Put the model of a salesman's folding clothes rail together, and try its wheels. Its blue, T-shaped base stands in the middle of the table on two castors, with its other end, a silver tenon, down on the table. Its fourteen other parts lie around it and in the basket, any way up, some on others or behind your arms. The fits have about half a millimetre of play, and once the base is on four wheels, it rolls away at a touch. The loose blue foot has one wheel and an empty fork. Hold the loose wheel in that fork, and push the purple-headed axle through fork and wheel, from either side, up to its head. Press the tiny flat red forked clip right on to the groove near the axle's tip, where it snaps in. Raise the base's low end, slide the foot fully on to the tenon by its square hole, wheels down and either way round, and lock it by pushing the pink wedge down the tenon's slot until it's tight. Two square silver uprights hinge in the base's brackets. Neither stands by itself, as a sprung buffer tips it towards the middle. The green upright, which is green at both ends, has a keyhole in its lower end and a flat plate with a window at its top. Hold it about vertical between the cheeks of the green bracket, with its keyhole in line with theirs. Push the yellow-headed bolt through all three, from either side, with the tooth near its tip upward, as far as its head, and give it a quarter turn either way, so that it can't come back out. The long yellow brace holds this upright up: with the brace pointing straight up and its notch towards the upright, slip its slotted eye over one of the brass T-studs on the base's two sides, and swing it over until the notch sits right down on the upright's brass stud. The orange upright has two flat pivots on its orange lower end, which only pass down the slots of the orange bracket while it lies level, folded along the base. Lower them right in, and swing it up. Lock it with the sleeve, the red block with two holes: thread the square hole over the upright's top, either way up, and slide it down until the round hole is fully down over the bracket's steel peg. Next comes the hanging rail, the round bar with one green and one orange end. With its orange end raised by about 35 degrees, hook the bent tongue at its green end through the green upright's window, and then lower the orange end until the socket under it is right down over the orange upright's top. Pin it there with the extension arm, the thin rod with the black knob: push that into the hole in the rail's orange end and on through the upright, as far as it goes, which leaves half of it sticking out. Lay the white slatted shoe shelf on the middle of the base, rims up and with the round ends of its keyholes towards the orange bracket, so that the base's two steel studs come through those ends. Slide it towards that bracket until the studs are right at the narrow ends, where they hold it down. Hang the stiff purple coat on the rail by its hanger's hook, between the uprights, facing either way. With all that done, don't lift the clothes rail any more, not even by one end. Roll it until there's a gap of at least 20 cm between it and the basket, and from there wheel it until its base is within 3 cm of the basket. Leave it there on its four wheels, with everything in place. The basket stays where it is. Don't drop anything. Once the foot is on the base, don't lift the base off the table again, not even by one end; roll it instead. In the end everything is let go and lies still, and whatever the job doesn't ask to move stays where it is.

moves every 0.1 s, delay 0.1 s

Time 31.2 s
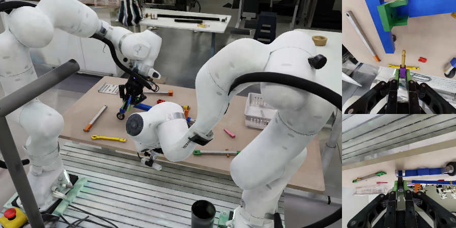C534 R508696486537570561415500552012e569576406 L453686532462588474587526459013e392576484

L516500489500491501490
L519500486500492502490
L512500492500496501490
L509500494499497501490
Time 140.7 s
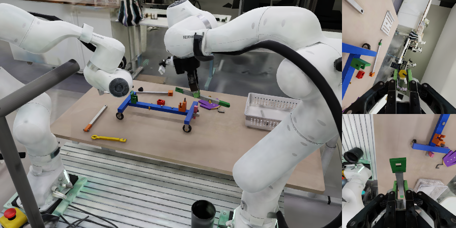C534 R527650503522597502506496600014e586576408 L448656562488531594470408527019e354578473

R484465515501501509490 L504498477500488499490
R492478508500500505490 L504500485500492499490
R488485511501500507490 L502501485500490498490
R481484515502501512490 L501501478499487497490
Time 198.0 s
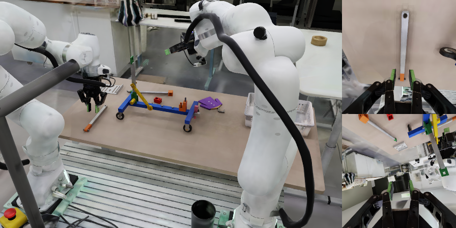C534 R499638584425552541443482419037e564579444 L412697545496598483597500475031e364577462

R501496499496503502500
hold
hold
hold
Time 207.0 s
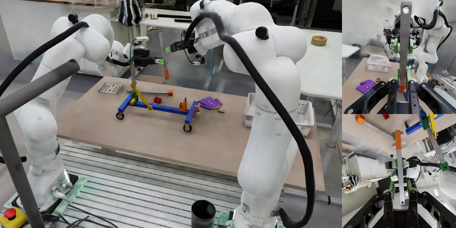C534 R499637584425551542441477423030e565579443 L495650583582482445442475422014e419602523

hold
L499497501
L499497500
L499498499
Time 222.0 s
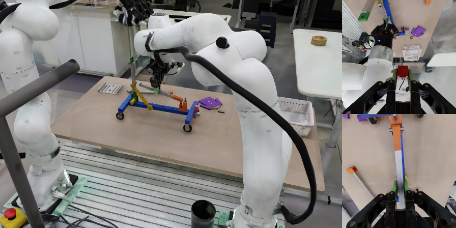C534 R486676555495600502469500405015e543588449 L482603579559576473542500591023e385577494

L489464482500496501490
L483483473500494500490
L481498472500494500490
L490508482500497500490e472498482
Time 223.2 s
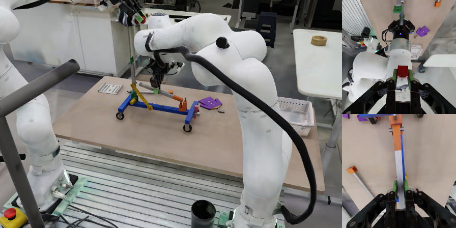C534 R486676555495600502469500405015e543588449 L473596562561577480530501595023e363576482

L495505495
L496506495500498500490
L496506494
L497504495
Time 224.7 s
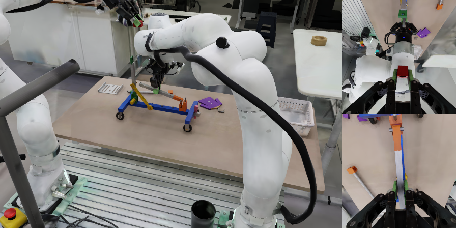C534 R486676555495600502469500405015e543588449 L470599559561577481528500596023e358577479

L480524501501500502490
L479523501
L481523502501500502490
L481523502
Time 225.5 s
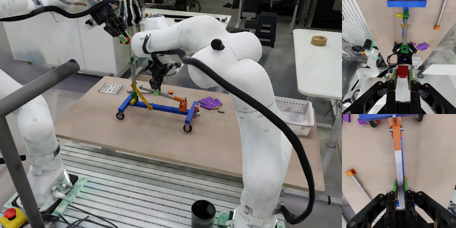C534 R486679555503600499470500405015e540590450 L454619561557580483528500596023e350580473

R499507500498500494490 L489513501
R499505501498500496490 L490511501500500501490
R501506500498499495490 L490512501
R500509501498499494490 L488515501500500502490
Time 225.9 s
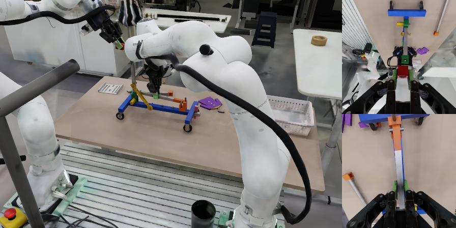C534 R486683554512599496470500405015e535595453 L449625562556581483528500596023e348581471

R497506501499499496490 L492508500
L494505499
R501498500 L495506500
L494508501
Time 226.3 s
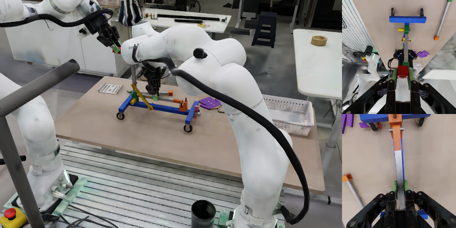C534 R486685555517598495471500404015e532597455 L446629562554582483528501596023e347581471

L495506501501500500490
L495505500
L495505499
L494505500500500501490e503499496
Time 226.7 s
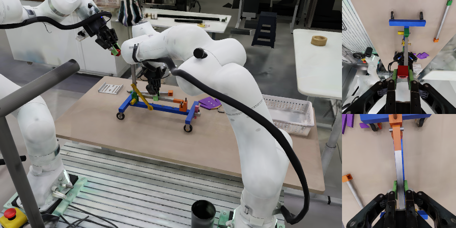C534 R486685554517598495471500404015e532597455 L444632562554582484528500596023e346582470

L496503500e504499497
hold
hold
hold
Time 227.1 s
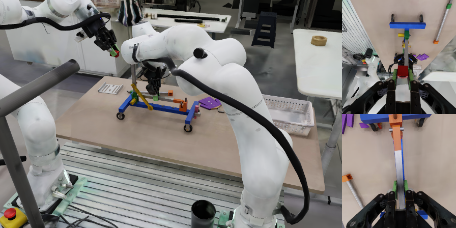C534 R486685554517598495471500404015e532597455 L442633562553583484528500596023e346581469

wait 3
R501502500
R502503500
R502505500
R501506500
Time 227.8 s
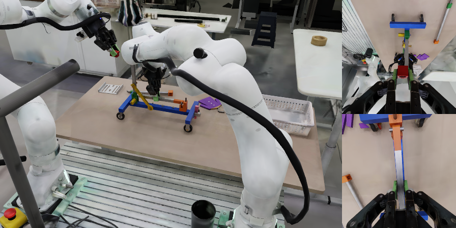C534 R486686554517598494471500404015e532597455 L442633562554583484528501596023e347581469

R500507500
R500507500
R500508501
R500508501
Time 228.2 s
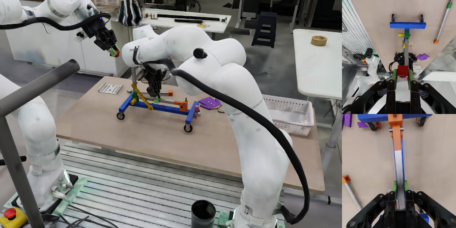C534 R487688554517598495471500404015e532597454 L442633562554583484528501596023e347581469

R499508501
R499508500
R499505500
R499502501
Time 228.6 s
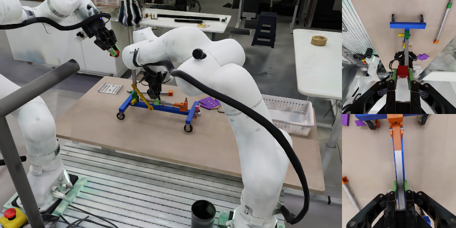C534 R487690554517598495471500404015e531598455 L442633562554583484528501596023e347581469

hold
hold
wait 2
R500496500501500505490
R500490500503500510490
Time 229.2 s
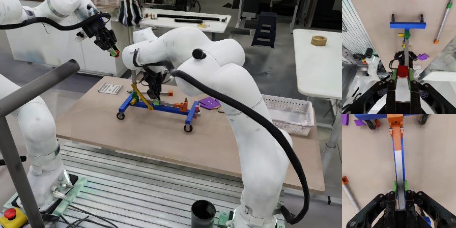C534 R487690554516599495471500404015e532597454 L442633562554583484528501596023e347581469

R502484499505500515490
R504483498505500516490
R504484497505500516490
R504485497505500516490
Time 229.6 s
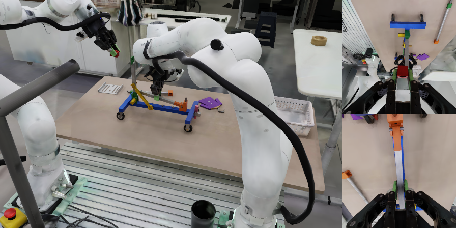C534 R487684555496600501471500404015e542589449 L442633562554583484528501596023e347581469

R505485497505500516490
R506484497505500516490
R507485496505500516490
R508485496506500517490
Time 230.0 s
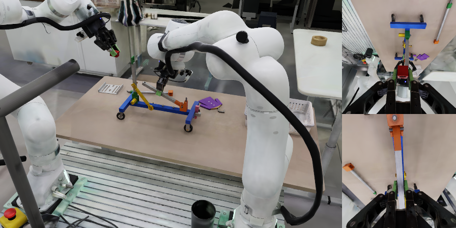C534 R489677554473596508471500404015e554582444 L442633562554583484528501596023e347581469

R508485496506500517490
R509485495505500516490
R510486495505500516490
R510486495506499517490
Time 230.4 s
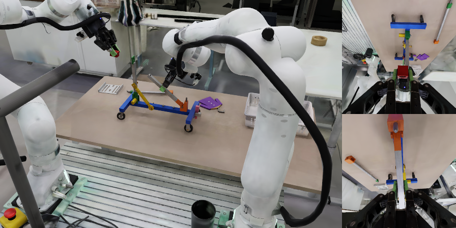C534 R493670553451586515471500404015e566578438 L442633562554583484528501596023e347581469

R511487494506499517490
R512488495505500517490
R513489495505500516490
R513489494505500516490
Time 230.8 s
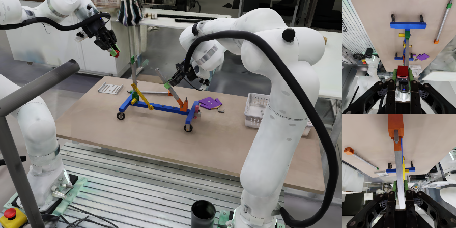C534 R498665551432570520471500404015e575576434 L442633562554583484528501596023e347581469

R514490494505500517490
R515491494506500517490
R515492494506500517490
R515494494505500515490
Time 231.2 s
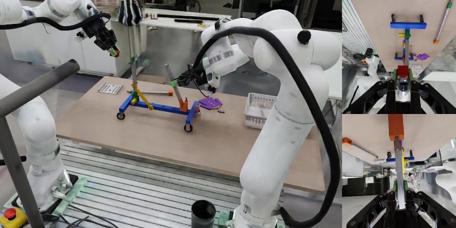C534 R504661549417551525471501404015e582576431 L442633562554583484528501596023e347581469

R509496496503500510490
R507497496502500508490
R506498497503500508490
R508498496503500509490
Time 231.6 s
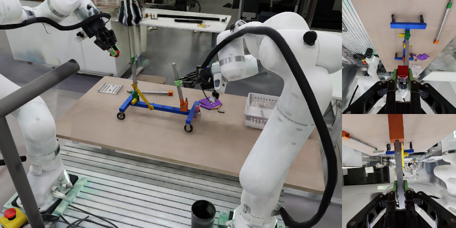C534 R508660548411537527471501404015e586576430 L442633562554583484528501596023e347581469

R508498497502500508490
R505499497502500506490
R505499497502500507490
R506499497502500507490
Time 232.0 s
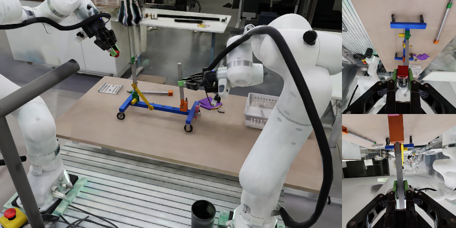C534 R512659547408526528471501404015e586576430 L442633562554583484528501596023e347581469

R505499498501499506490
R502499499
hold
hold
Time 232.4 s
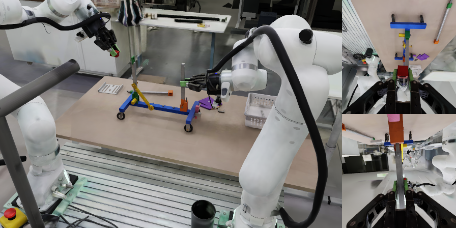C534 R513659546406520528472501404015e586576432 L442633562554583484528501596023e347581469

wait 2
L510489498
L520478496
L531466493500500499490
L534463493
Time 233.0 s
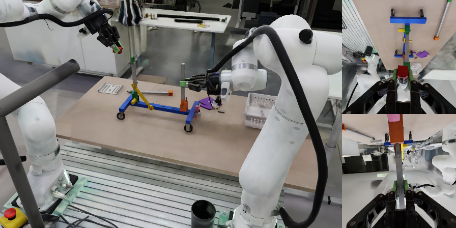C534 R513659546406520528472501404015e586576432 L448626561554583484528500596023e349581470

L535465492499500498490
L537468492
L534477493499500498490
L530483493
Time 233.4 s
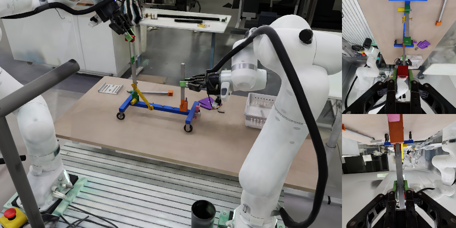C534 R513659546406520528471500404015e586576432 L463613558556581483529500596023e354578474

L527489494
L530491494500499498490
L533495494
L532498493499500498490
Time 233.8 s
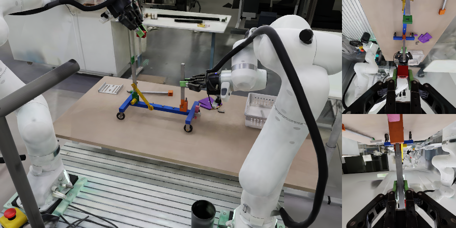C534 R513659546406520528471500404015e586576431 L476608555557580483529500596023e360577477

L532499493499500498490
L532501494499499497490
L531505494
L530507493500500498490
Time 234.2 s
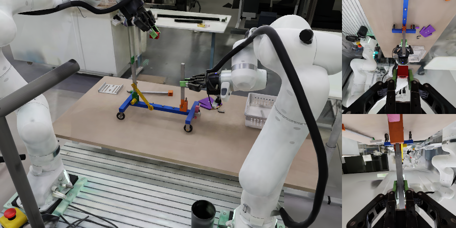C534 R513659546406520528472500404015e586576431 L489609552560578482528500596023e365576479

L530510493
L530512494500499498490
L528515495
L526517494500500498490
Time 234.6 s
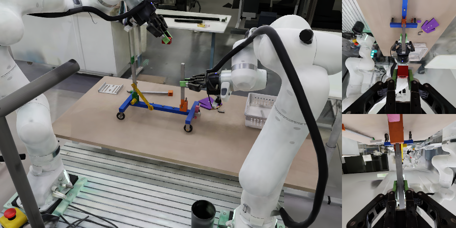C534 R513659546406520528472500404015e586576431 L501614549561577482528500596023e371575481

L525519494
L524519495500499498490
L515511497
L511508497
